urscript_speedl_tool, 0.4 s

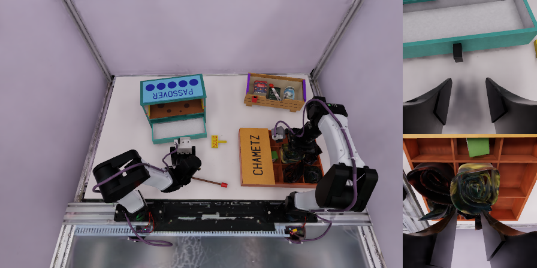R 369 807 380, -21 98 -1, 3 1 100, 39. L -101 913 425, -7 33 94, 100 4 5, 54. Camera 954, -2 87 49, 100 2 0

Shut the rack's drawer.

speedl(in_tool([0.001, -0.004, 0.001, 0.01, 0.01, 0.00]), a=5) # right
rq_move(142) # right
speedl(in_tool([0.027, 0.002, 0.071, -0.01, 0.08, -0.01]), a=5) # left
rq_move(103) # left
